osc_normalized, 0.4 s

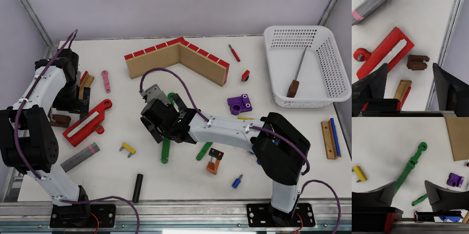R 286 30 83, 69 18 -70, 48 -84 25, 88. L 304 381 101, 10 34 -94, -7 94 33, 87. Camera -177 -14 929, 50 3 -87, 0 -100 -3

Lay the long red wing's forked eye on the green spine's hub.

[0.006, 0.003, 0.010, 0.001, -0.009, -0.003, -0.98, -0.002, -0.062, -0.037, -0.173, 0.088, -0.406, -0.98]
